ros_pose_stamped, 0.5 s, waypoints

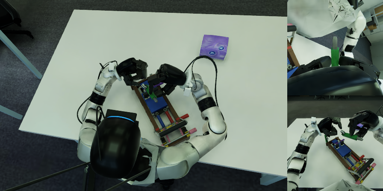R 230 -32 236, -67 58 -46, -2 60 80, 12, tips -27 77 126, -27 97 121, -56 44 53. L 285 19 221, -72 -68 14, 67 -61 42, 29, tips 24 64 123, 29 104 124, 53 40 49. Camera -98 -164 902, 42 21 -88, 20 -97 -14
right_pose: {position: {x: 0.2305, y: -0.0319, z: 0.2356}, orientation: {x: 0.169, y: -0.836, z: -0.414, w: 0.318}}
right_gripper: {position: 0.0123}
right_thumb: {thumb_x: -0.0271, thumb_y: 0.0770, thumb_z: 0.1264}
right_index: {index_x: -0.0268, index_y: 0.0970, index_z: 0.1214}
right_middle: {middle_x: -0.0561, middle_y: 0.0439, middle_z: 0.0533}
left_pose: {position: {x: 0.2849, y: 0.0192, z: 0.2209}, orientation: {x: 0.648, y: 0.104, z: -0.621, w: 0.428}}
left_gripper: {position: 0.0289}
left_thumb: {thumb_x: 0.0240, thumb_y: 0.0636, thumb_z: 0.1226}
left_index: {index_x: 0.0285, index_y: 0.1038, index_z: 0.1237}
left_middle: {middle_x: 0.0527, middle_y: 0.0403, middle_z: 0.0487}

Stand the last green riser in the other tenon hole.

right_pose: {position: {x: 0.2296, y: -0.0332, z: 0.2458}, orientation: {x: 0.177, y: -0.828, z: -0.432, w: 0.310}}
right_gripper: {position: 0.0000}
right_index: {index_x: -0.0268, index_y: 0.0972, index_z: 0.1215}
right_middle: {middle_x: -0.0561, middle_y: 0.0439, middle_z: 0.0532}
left_pose: {position: {x: 0.2847, y: 0.0189, z: 0.2224}, orientation: {x: 0.650, y: 0.103, z: -0.620, w: 0.428}}
left_gripper: {position: 0.0346}
left_thumb: {thumb_x: 0.0238, thumb_y: 0.0641, thumb_z: 0.1225}
left_index: {index_x: 0.0284, index_y: 0.1033, index_z: 0.1236}
